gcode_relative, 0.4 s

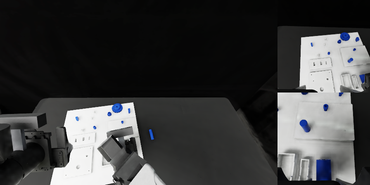R 343 57 37, 53 9 -84, 20 -98 3, 49. L 333 257 217, 73 2 -68, 3 -100 0, 74. Camera 217 17 621, 65 -3 -76, -2 -100 2

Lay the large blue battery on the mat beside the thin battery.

T1 G91 G1 X2.3 Y0.7 Z-7.8 A0.0 B0.0 C0.1 S49.6
